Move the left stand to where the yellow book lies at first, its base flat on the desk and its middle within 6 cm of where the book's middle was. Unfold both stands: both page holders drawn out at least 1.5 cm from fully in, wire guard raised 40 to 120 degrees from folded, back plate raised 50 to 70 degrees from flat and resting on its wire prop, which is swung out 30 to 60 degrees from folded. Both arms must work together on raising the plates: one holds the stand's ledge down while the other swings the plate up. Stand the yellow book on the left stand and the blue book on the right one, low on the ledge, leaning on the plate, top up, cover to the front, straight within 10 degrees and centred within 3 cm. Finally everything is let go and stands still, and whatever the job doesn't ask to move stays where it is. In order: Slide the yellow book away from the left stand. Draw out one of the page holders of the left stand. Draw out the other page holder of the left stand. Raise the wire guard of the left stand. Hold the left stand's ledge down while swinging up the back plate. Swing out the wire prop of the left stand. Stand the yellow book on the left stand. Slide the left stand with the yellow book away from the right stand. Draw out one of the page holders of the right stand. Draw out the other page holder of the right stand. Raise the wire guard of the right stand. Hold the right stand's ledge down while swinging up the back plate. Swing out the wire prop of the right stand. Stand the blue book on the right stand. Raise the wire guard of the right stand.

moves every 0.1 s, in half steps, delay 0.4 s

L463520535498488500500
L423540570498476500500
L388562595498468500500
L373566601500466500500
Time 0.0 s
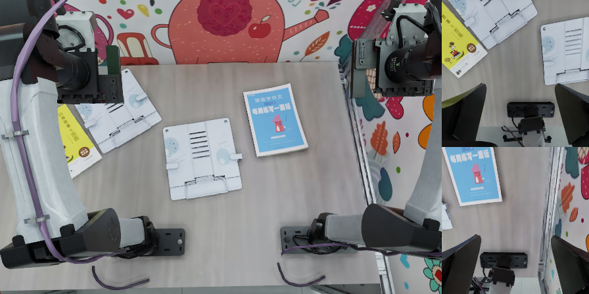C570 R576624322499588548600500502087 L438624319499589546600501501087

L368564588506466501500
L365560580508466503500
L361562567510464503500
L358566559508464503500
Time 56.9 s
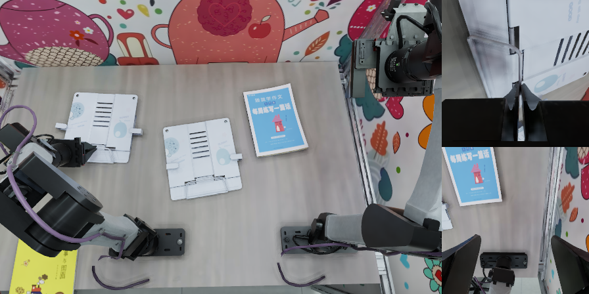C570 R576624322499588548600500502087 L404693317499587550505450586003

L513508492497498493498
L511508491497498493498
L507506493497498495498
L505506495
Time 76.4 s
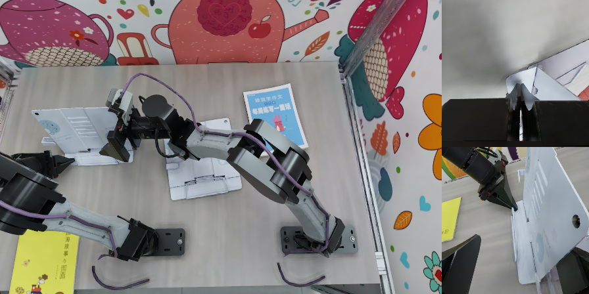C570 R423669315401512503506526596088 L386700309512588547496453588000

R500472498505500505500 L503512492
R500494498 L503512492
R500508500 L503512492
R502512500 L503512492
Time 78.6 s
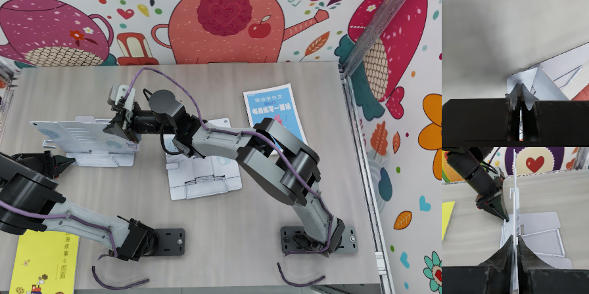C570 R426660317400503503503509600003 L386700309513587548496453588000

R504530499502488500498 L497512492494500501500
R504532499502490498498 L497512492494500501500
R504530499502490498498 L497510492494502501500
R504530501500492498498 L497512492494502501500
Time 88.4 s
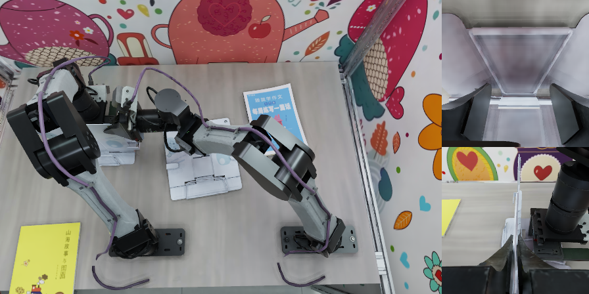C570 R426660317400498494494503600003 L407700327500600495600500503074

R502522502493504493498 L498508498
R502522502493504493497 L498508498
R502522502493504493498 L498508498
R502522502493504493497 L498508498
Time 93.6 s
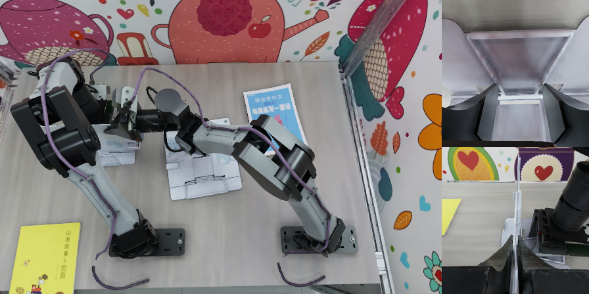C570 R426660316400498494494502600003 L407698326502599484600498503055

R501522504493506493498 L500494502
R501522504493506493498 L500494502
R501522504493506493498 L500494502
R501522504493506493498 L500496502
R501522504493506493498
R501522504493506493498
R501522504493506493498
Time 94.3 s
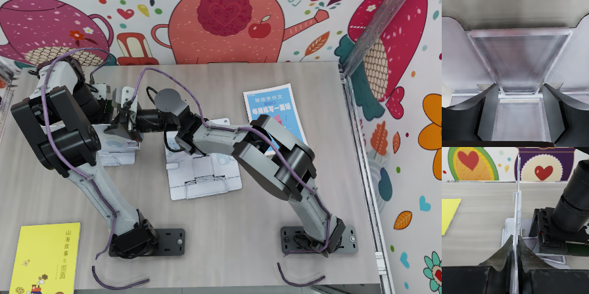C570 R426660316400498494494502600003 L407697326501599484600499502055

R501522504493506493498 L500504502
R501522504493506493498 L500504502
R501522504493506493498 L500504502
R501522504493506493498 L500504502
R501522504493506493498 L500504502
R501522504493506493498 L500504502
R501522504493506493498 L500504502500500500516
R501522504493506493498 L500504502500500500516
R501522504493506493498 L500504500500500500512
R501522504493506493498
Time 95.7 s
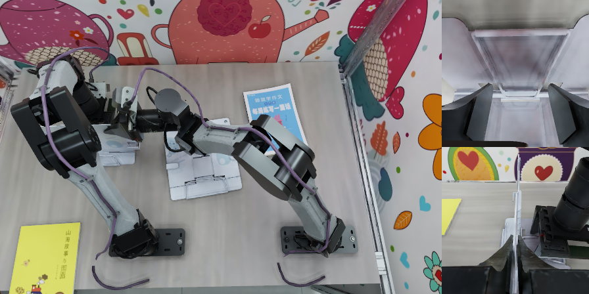C570 R426660316400498494494502600003 L407697327500599486600500502070

R501522504493506493498 L501502494
R501522504493506493498 L501502494
R501522504493506493498 L501502494
R501522504493506493498 L501502494
R501522504493506493498 L501502496
R501522504493506493498 L501502496
R501522504493506493498 L501502496
R501522504493506493498 L501502496
R501522504493506493498 L501502496
R501522504493506493498 L503502496
R501522504493506493498 L503502496
R501522504493506493498 L501502490
R501522504493506493498 L502504484500500498500
R501522504493506493498 L503506482
R501522504493506493498 L501502490
R501522504493506493498 L493494505508502503500
R501522504493506493498 L492490511510500503500
R501522504493506493498 L490490513510500503500
R501522504493506493498 L492492511510500503500
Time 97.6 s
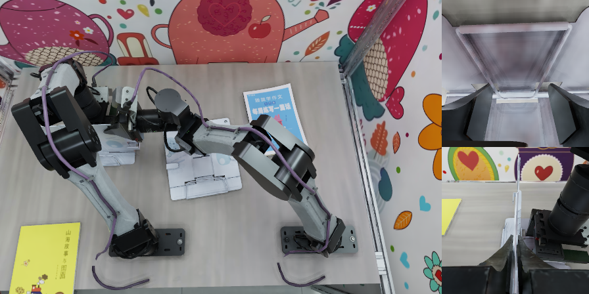C570 R426660316400498494494502600003 L409699324502598482600498502070

R501522504493506493498 L492494511510500503500
R501522504493506493498 L492494511510500503500
R501522504493506493498 L493498509506500501500
R501522504493506493498 L497502506
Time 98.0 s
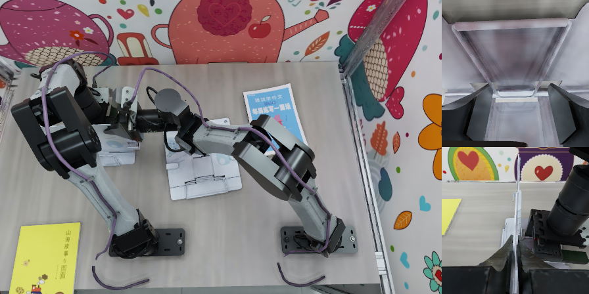C570 R426660316400498494494502600003 L408698324502598483600498502070

R501522504493506493498
R501522504493506493498
R501522504493506493498
R501522504493506493498
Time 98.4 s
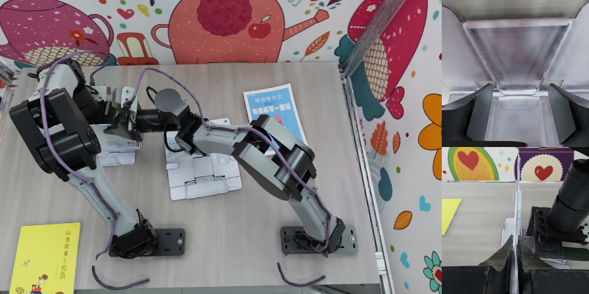C570 R426660316400498494494502600003 L407697325501599486600500502070

R501522504493506493498 L502502500500500500495
R501522504493506493498 L502502500500500500495
R501522504493506493498 L502502500500500500492
R501522504493506493498 L502502500500500500492
R501522504493506493498 L502502498500500500492
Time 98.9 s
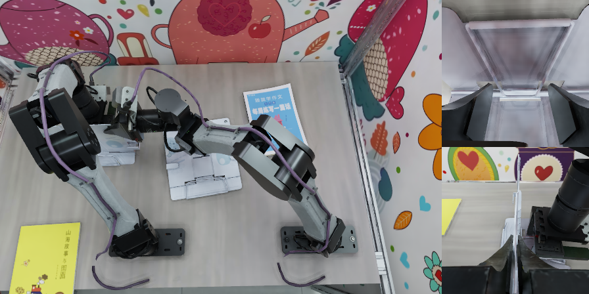C570 R426660316400498494494502600003 L407697325500599486600500502068

R501522504493506493498 L502502498500500500492
R501522504493506493498 L502500498498500500492
R501522504493506493498 L500500498500500500492
R501522504493506493498 L500500498500500500495
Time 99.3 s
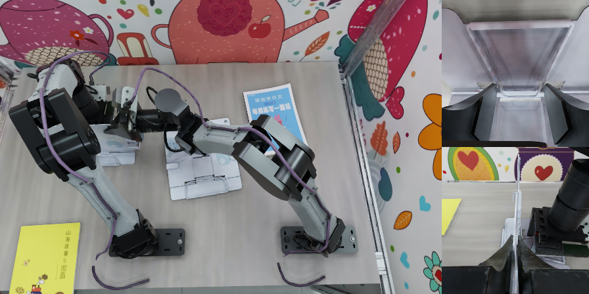C570 R426660316400498494494502600003 L407698325500599487600500502058

R501522504493506493498 L500500498500500500495
R501522504493506493498 L502500500500500500506
R501522504493506493498 L500500498
R501522504493506493498
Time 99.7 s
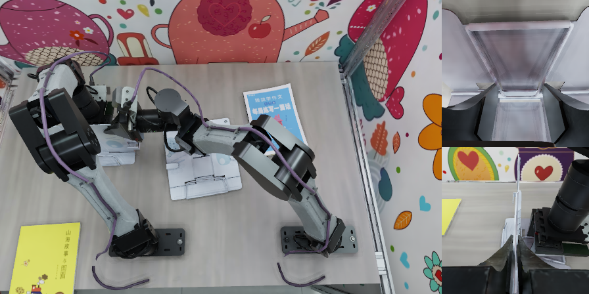C570 R426660316400498494494502600003 L407698325501599487600500502055

R501522504493506493498
R501522504493506493498
R501522504493506493498
R501522504493506493498
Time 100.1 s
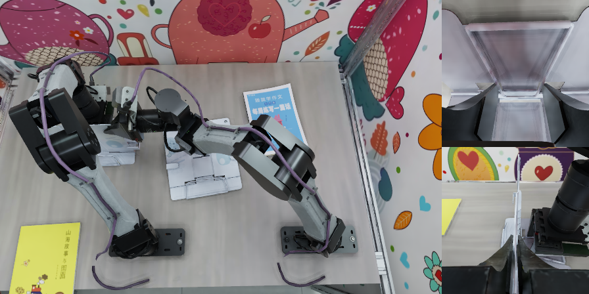C570 R426660316400498494494502600003 L407698325500599487600500502055

R501522504493506493498
R501522504493506493498
R501522504493506493498
R501522504493506493498
R501522504493506493498
R501522504493506493498
R501522504493506493498 L502490502494500499500
R501522504493506493498 L501480504490500499500
R501522504493506493498 L501472506486500498500
R501522504493506493498 L499472508482500499500
R501522504493506493498 L499480508480500499500
R501522504493506493498 L499488506476500499500
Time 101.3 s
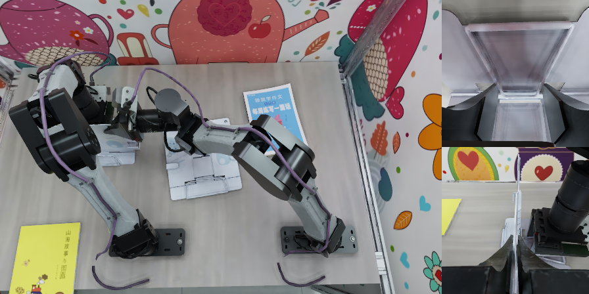C570 R426660316400498494494502600003 L407698325500599487600500502056

R501522504493506493498 L499490508476500501500
R501522504493506493498 L499490510476500501500
R501522504493506493498 L499490510475500503500
R501522504493506493498 L500492512475500503500
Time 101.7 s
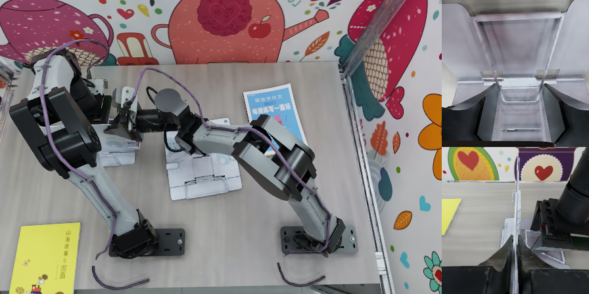C570 R426660316400498494494502600003 L407691327502598482600499502055

R501522504493506493498 L499498506479500503500
R501522504493506493498 L500506500484500502500
R501522504493506493498 L499510496488500502500
R501522504493506493498 L499512496488500502500
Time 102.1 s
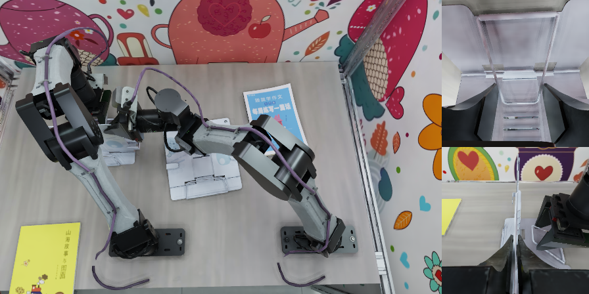C570 R426660316400498494494502600003 L407688330502597475600498502055

R501522504493506493498 L499512496488500502500
R501522504493506493498 L499512496488500502500
R501522504493506493498 L499512494490500503500
R501522504493506493498 L499512496493500503500
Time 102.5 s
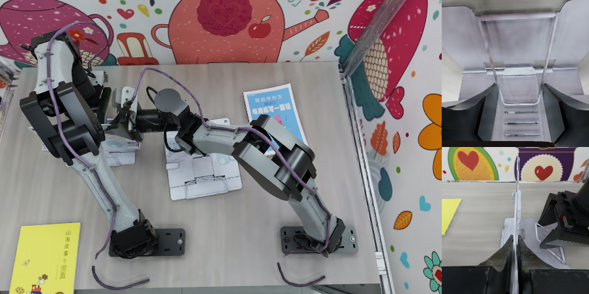C570 R426660316400498494494502600003 L407687331502596473600498502055

R501522504493506493498 L499510496
R501522504493506493498 L500508498
R501522504493506493498 L500506500
R501522504493506493498 L500506500
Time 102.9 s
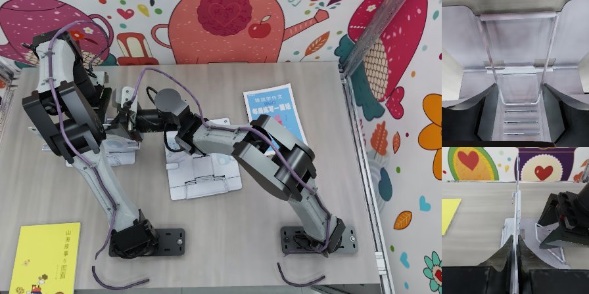C570 R426660316400498494494502600003 L407687330502595469600498502055

R501522504493506493498 L500506502
R501522504493506493498 L500506502
R501522504493506493498 L500506502
R501522504493506493498 L500506502
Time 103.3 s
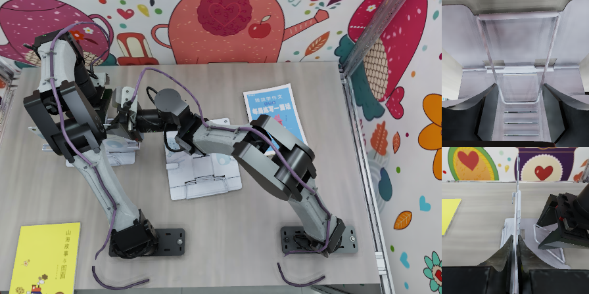C570 R426660316400498494494502600003 L407688330501595468600499501055

R501522504493506493498 L500504502
R501522504493506493498 L500504502
R501522504493506493498 L499502504
R501522504493506493498 L499502504
R501522504493506493498 L499500504
R501522504493506493498 L499500506
R501522504493506493498 L499500506502500498527
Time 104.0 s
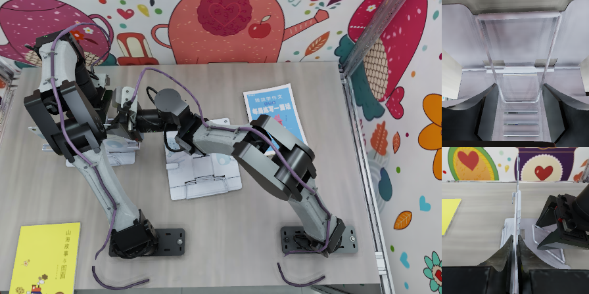C570 R426660316400498494494502600003 L407688329501594467600500501055

R501522504493506493498 L499500504502500498527
R501522504493506493498 L500500502500500498518
R501522504493506493498 L502494498
R501522504493506493498 L502494498
R501522504493506493498 L502492498
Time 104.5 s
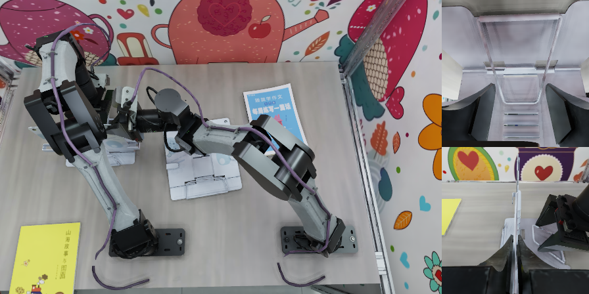C570 R426660316400498494494502600003 L407689330500595468600500501081

R501522504493506493498 L502492498
R501522504493506493498 L503492496
R501522504493506493498 L505494495
R501522504493506493498 L505494493
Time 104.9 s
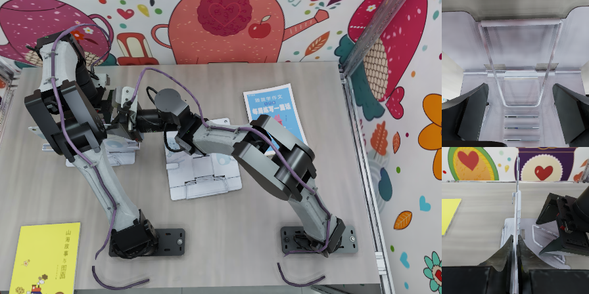C570 R426660316400498494494502600003 L406689330500595468600500501082

R501522504493506493498 L503494494
R501522504493506493498 L503496496
R501522504493506493498
R501522504493506493498
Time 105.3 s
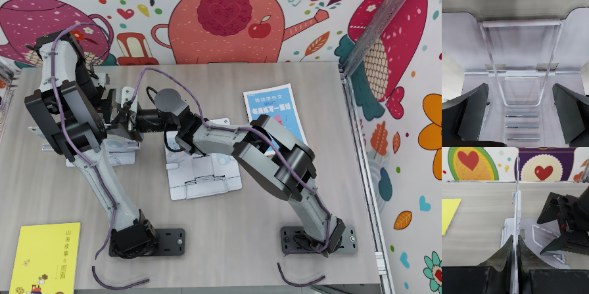C570 R426660316400498494494502600003 L406689330500595468600500501082

R501522504493506493498
R501522504493506493498
R501522504493506493498
R501522504493506493498
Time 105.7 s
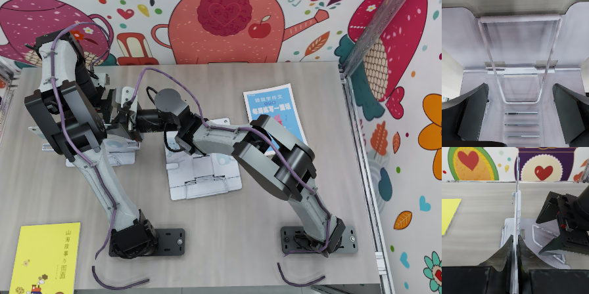C570 R426660316400498494494502600003 L407688330501595467600500501082

R501522504493506493498
R501522504493506493498
R501522504493506493498 L499490524516500500500
R501522504493506493498 L499480548530500500500
R501522504493506493498 L498470570546500501500
R501522504493506493498 L495460592558500504500
R501522504493506493498 L493458578552500505500
R501522504493506493498 L491458561542502506500
R501522504493506493498 L462464543531502508500
R501522504493506493498 L433468533525502510500
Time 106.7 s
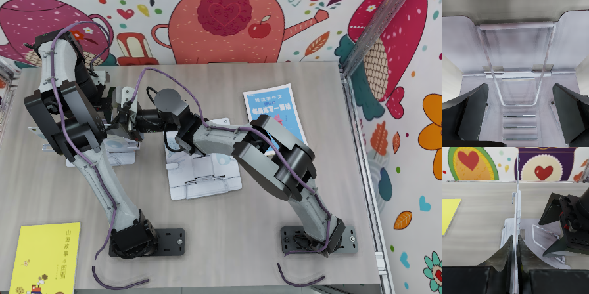C570 R426660316400498494494502600003 L407689334503597475600498503082

R501522504493506493498 L417470531523504511500
R501522504493506493498 L402480519515502510500
R501522504493506493498 L404500505505504509500
R501522504493506493498 L415508498499506508500
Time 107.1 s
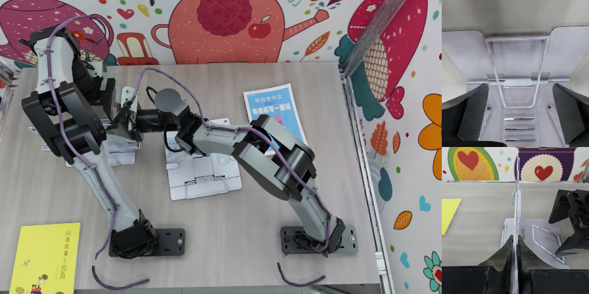C570 R426660316400498494494502600003 L405685339501599486600499502082

R501522504493506493498 L417506488496508512500
R501522504493506493498 L409498485498508516500
R501522504493506493498 L415494484497506518500
R501522504493506493498 L408496479497506522500
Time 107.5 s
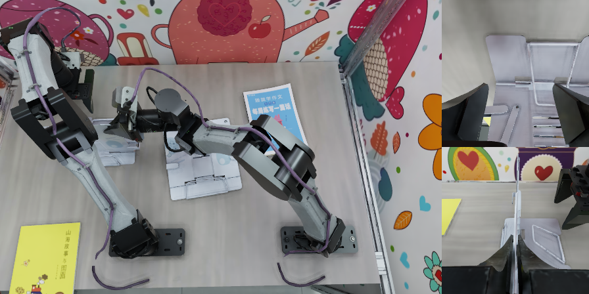C570 R426660316400498494494502600003 L391683342498600494600502505082

R501522504493506493498 L405500472496506526500
R501522504493506493498 L417500476497506524500
R501522504493506493498 L408502481500504528500
R501522504493506493498 L405502487502504531500
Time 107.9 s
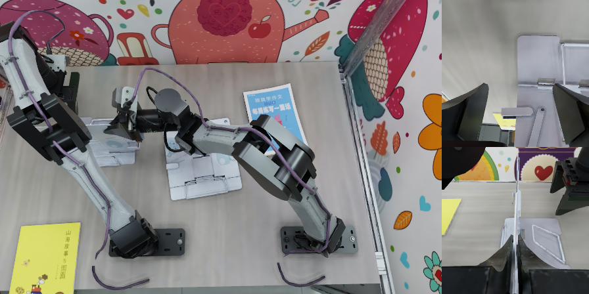C570 R426660316400498494494502600003 L379683340493600494600507504082

R501522504493506493498 L406502491502504531500
R501522504493506493498 L424494497504504527500
R501522504493506493498 L429494500505504525500
R501522504493506493498 L435496503505504523500
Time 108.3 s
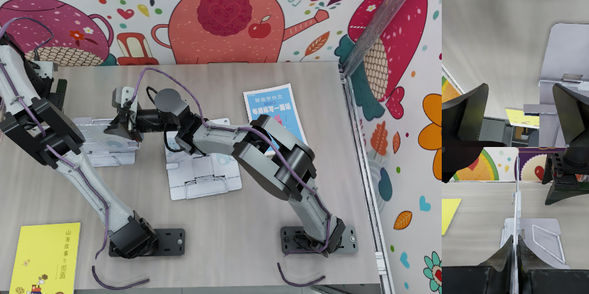C570 R426660316400498494494502600003 L370683335486599491599514503082

R501522504493506493498 L437498503505504523500
R501522504493506493498 L439498501505504523500
R501522504493506493498 L443498502503502521500
R501522504493506493498 L449494503503502521500
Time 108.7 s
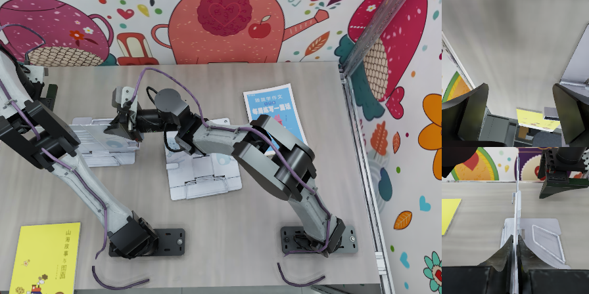C570 R426660316400498494494502600003 L362683333480597491598521502082

R501522504493506493498 L449490505505502521500
R501522504493506493498 L447490507507502521500
R501522504493506493498 L447492505505502521500
R501522504493506493498 L455492504505502519500
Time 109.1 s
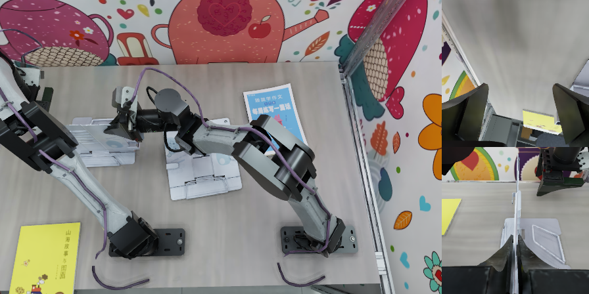C570 R426660316400498494494502600003 L358684331477597490597524501082

R501522504493506493498 L463492507504502517500
R501522504493506493498 L469492508504500515500
R501522504493506493498 L468486510506500515500
R501522504493506493498 L468486510506500515500
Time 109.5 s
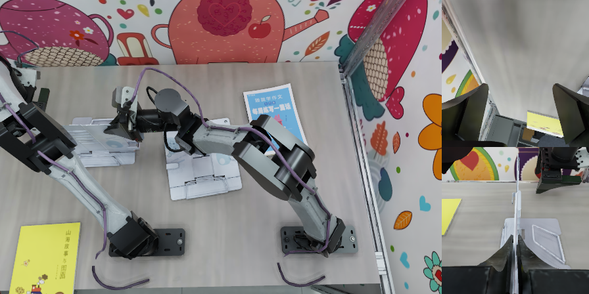C570 R426660316400498494494502600003 L355684331473596491596527501082

R501522504493506493498 L468486510506500515500
R501522504493506493498 L470488510506500515500
R501522504493506493498 L477488509505500511500
R501522504493506493498 L485490506503500507500
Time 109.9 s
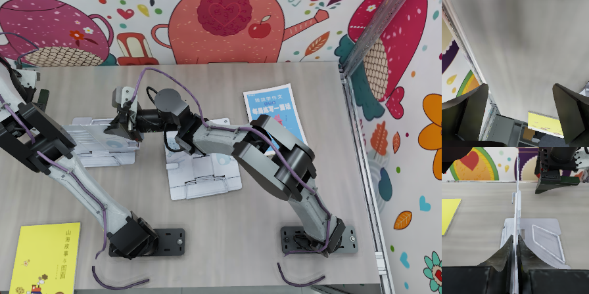C570 R426660316400498494494502600003 L355685331473596491596527500082

R501522504493506493498 L493492505
R501522504493506493498
R501522504493506493498 L502504500
R501522504493506493498 L502506500
